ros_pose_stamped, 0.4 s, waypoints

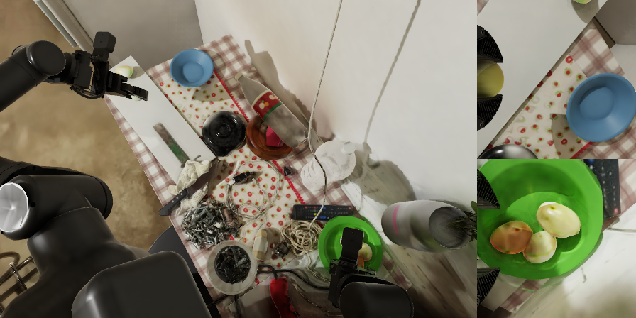R 437 -230 100, 41 -18 -90, 59 -70 41, 67. L 191 594 156, 37 -1 -93, 65 -71 27, 37. Camera 194 23 1063, 15 22 -96, 82 -57 0
right_pose: {position: {x: 0.4372, y: -0.2302, z: 0.1003}, orientation: {x: 0.908, y: 0.352, z: 0.163, w: 0.160}}
right_gripper: {position: 0.0673}
left_pose: {position: {x: 0.1911, y: 0.5944, z: 0.1559}, orientation: {x: 0.910, y: 0.371, z: 0.171, w: 0.077}}
left_gripper: {position: 0.0368}

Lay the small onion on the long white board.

right_pose: {position: {x: 0.4375, y: -0.2327, z: 0.1003}, orientation: {x: 0.908, y: 0.351, z: 0.162, w: 0.162}}
right_gripper: {position: 0.0664}
left_pose: {position: {x: 0.1694, y: 0.7053, z: 0.1301}, orientation: {x: 0.899, y: 0.374, z: 0.215, w: -0.072}}
left_gripper: {position: 0.0000}
